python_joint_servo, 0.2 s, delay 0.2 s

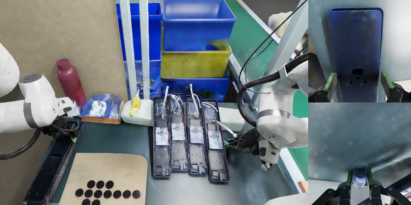R joints -22 15 12 -150 97 151 36, 426 -322 19, 38 45 -81, -68 73 9, 26. L joints 2 15 9 -145 -6 159 25, 445 401 29, -2 0 -100, -11 -99 1, 80. Camera -51 4 757, 71 0 -71, 0 -100 0
right.servo_j([-0.383, 0.264, 0.201, -2.611, 1.692, 2.644, 0.629])
right.gripper.move(0.026)
left.servo_j([0.038, 0.265, 0.153, -2.527, -0.106, 2.776, 0.431])
left.gripper.move(0.080)

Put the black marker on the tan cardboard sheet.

right.servo_j([-0.433, 0.173, 0.140, -2.658, 1.509, 2.591, 0.720])
right.gripper.move(0.000)
left.servo_j([0.029, 0.222, 0.165, -2.540, -0.087, 2.745, 0.417])
left.gripper.move(0.086)
